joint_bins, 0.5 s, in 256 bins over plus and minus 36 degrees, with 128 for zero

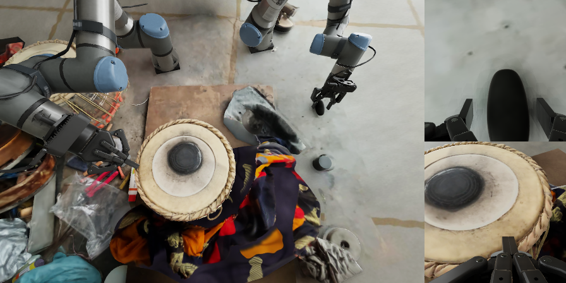R joints -104 -105 -95 -42 133 -52, 651 -397 337, 51 57 -64, 74 -67 0, 0. L joints -47 -109 -134 -14 66 60, 507 427 19, 43 -16 -89, -35 -94 0, 69. Camera 786 -218 778, -31 8 -95, 26 97 0

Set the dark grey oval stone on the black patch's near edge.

128 128 128 128 128 128 1 128 128 128 127 128 128 12
